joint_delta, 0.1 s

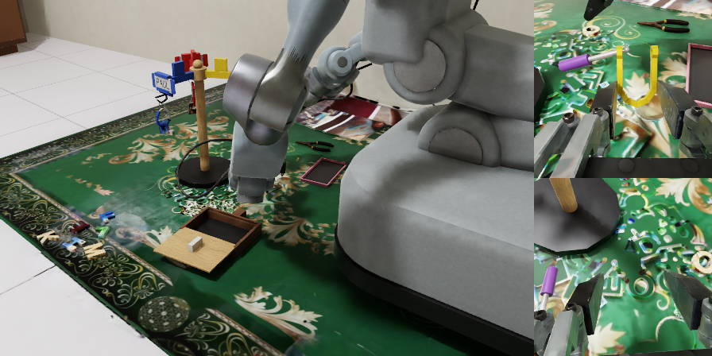R joints -45 50 -41 95 56 -18 39, 431 -102 106, 64 17 -75, 36 -93 10, 55. L joints 52 -57 37 -64 -24 -27 16, 344 -21 70, 39 -84 -37, -91 -42 0, 35. Camera -365 993 696, 51 -71 -48, -81 -58 -1

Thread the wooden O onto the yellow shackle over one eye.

R502475511477506535453501 L500500500500500500500465
